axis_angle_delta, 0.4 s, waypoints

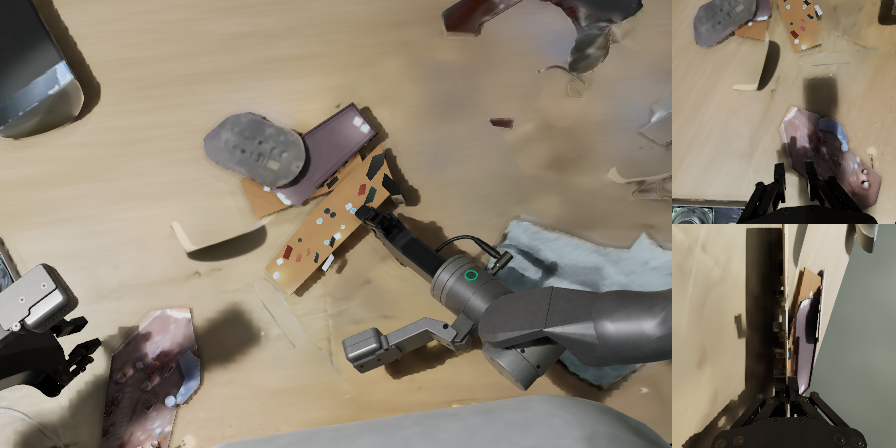R 376 -44 36, 73 52 -44, 29 35 89, 3. L 260 263 139, 28 -50 -82, -87 -49 0, 20. Camera 122 25 920, 27 -4 -96, -14 -99 0

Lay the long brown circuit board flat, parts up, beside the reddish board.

right position: 0.1 -0.1 2.7; rotation: 0.06 -1.00 0.01 0.2; gripper: 0.0
left position: 0.0 0.0 0.0; rotation: 0.16 -0.88 -0.44 0.1; gripper: 2.0
